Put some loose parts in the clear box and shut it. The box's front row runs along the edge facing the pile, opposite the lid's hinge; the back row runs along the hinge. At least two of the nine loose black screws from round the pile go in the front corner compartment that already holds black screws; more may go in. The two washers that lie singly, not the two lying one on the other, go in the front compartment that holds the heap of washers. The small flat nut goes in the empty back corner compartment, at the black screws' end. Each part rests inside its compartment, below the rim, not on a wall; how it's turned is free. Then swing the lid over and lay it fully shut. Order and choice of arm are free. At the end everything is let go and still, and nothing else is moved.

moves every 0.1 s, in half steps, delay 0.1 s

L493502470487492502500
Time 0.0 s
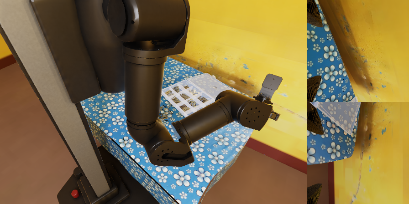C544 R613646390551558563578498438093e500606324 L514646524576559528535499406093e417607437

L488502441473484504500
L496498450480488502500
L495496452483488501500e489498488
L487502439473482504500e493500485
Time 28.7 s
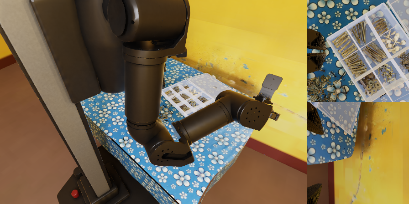C544 R613646390551558563578498438093e500606324 L513657437515599500499500400004e457558497

L548490483501502492500
L560490478501502492500
L574486475499500489500
L552490484501500492500
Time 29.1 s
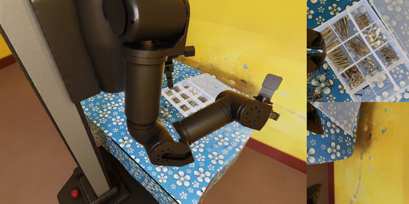C544 R613646390551558563578498438093e500606324 L524655433520598499498500400004e463559494

L552492484501500492500
L564494480499502491500
L576490475499502489500
L551494486500500494500e524510479
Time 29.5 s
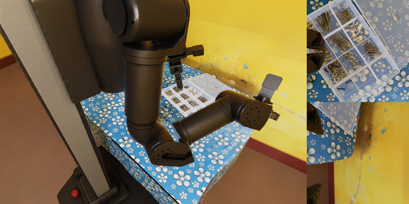C544 R613646390551558563578498438093e500606324 L536653430526596499497500400004e469559490

L550496483500500494500e522514478
L560502478499500491500
L572500470499502489500
L549500481500502494500
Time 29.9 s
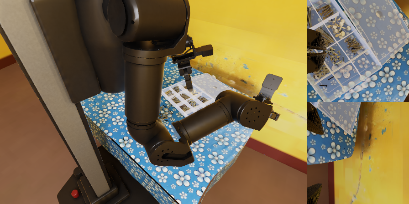C544 R613646390551558563578498438093e500606324 L548652426532595499497500400004e475561485

L549504481500502494500
L563510483499500491500
L570512475499500489500
L546510484500500494500
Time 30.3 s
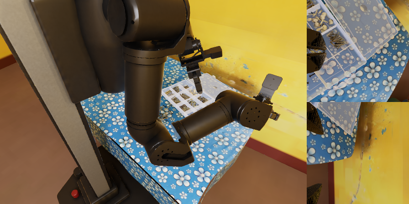C544 R613646390551558563578498438093e500606324 L560653423538593498495500400004e481561479

L543522481500502494500e516524465
L552534484501502492500e517530457
L549538474498500493500
L538528481
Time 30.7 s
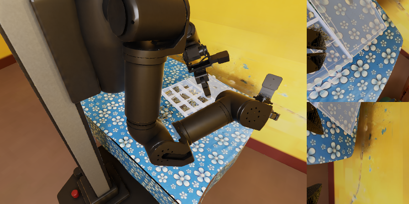C544 R613646390551558563578498438093e500606324 L570658420543590498494500400004e484565472

L523530489499500496500
L513534494500500494500
L504536495499500496500
L503528492
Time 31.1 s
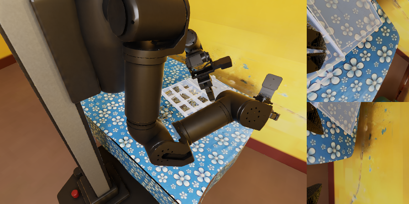C544 R613646390551558563578498438093e500606324 L575663418547588497494500400004e486568467

L506520496501502498500e492524487
L506518494501502496500e491524489
L501518492
L503516492499500497500
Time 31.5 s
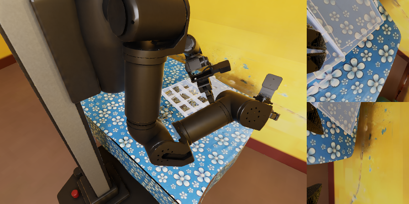C544 R613646390551558563578498438093e500606324 L576667418548587497493501400004e485571465

L504514495
L500512494498500499514
L499508496498500499508
L499506497500500500505
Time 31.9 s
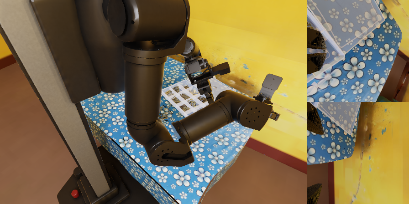C544 R613646390551558563578498438093e500606324 L576669417549587497493500400009e485572464

L500504500
hold
L499502496
L499502496
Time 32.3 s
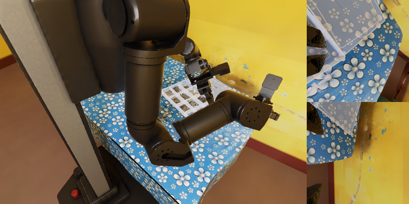C544 R613646390551558563578498438093e500606324 L576670418549587497493500400012e485573464

hold
hold
hold
L500472500
L500446500
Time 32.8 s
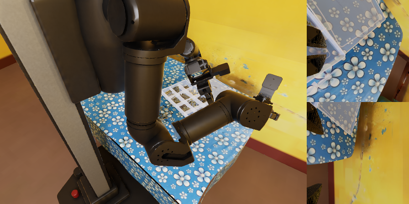C544 R613646390551558563578498438093e500606324 L576669417549587497493500400012e485572464

L476450509499494504500
L444472515498488512500
L434490513497488514500
L437492510496488511500e462524525
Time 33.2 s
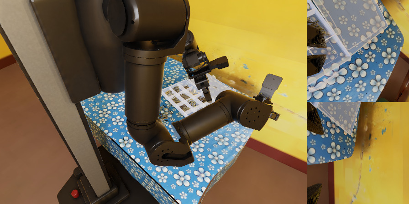C544 R613646390551558563578498438093e500606324 L569662418545589499498500400012e482571470

L432496513495488513500e457528526
L427500511495488515500
L428498513497488514500
L426498513497488514500
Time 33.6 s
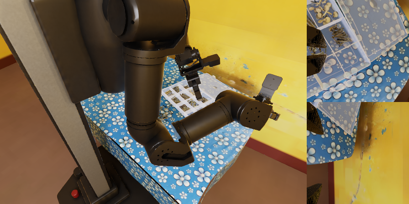C544 R613646390551558563578498438093e500606324 L555661421536593501507498400012e474575475

L428500513497488514500
L430500514498486512500
L428502513496486511500
L426502513495488513500
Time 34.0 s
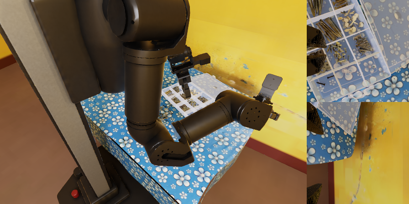C544 R613646390551558563578498438093e500606324 L541662423527596502517497401012e467578479

L427502515497488514500
L428502513497486514500
L426506513497486514500
L428508513497488514500
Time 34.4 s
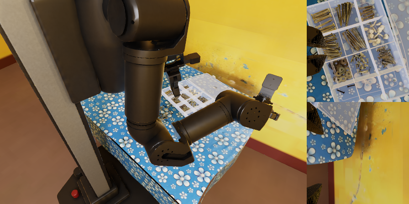C544 R613646390551558563578498438093e500606324 L526662426517599502526498403012e458580483

L434508513497490514500
L443506512498490512500
L454506510499492508500
L473504506499496504500e494482517
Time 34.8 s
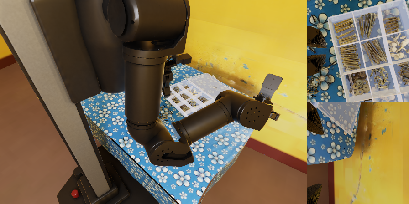C544 R613646390551558563578498438093e500606324 L514664428508600502533499406012e451580486

L479506506498494506500e503480516
L482508511500494506500
L478510507500494506500
L481508506501496504500
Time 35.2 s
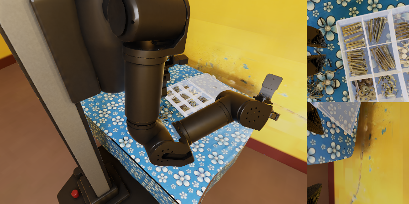C544 R613646390551558563578498438093e500606324 L510665429505600500537499407012e451578488

L484508505501496504500e503488510
L484508505498496506500e507484511
L487506508501496504500
L487506508501496504500
